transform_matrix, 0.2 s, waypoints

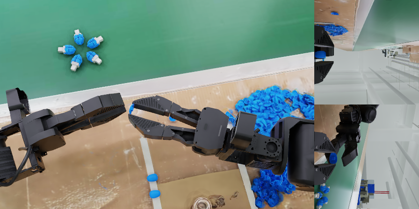R 387 25 124, 46 89 -1, 89 -46 0, 23. L 408 60 131, 20 -98 0, -1 0 100, 29. Camera 151 31 768, 35 -7 -93, -19 -98 0
right matrix: 0.001 0.887 0.462 0.387 0.008 -0.462 0.887 0.025 1.000 0.003 -0.008 0.124; gripper: 0.023
left matrix: 0.980 -0.007 0.199 0.408 0.199 0.000 -0.980 0.060 0.007 1.000 0.001 0.131; gripper: 0.029

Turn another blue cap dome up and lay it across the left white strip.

right matrix: 0.001 0.887 0.462 0.387 0.010 -0.462 0.887 0.025 1.000 0.004 -0.010 0.124; gripper: 0.017
left matrix: 0.980 -0.005 0.197 0.402 0.197 0.001 -0.980 0.052 0.005 1.000 0.002 0.132
